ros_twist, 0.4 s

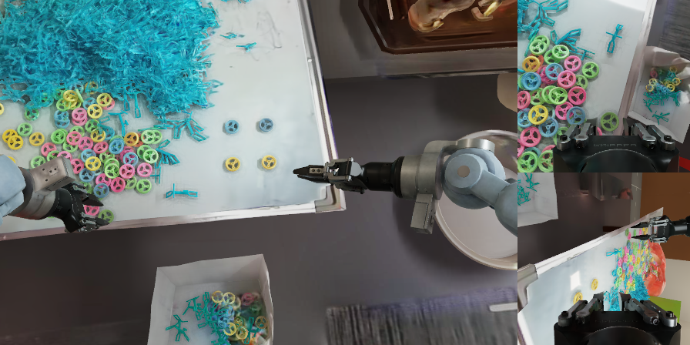R 498 -78 100, 28 86 -43, 4 44 90, 21. L 486 291 28, 9 -33 -94, -97 -26 0, 37. Camera 134 39 1158, 33 -4 -94, -11 -99 0

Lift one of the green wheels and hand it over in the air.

right_twist: {linear: {x: 0.000, y: 0.000, z: 0.000}, angular: {x: 0.00, y: 0.00, z: 0.00}}
right_gripper: {position: 0.022}
left_twist: {linear: {x: 0.000, y: 0.001, z: -0.029}, angular: {x: 0.00, y: 0.00, z: 0.00}}
left_gripper: {position: 0.037}
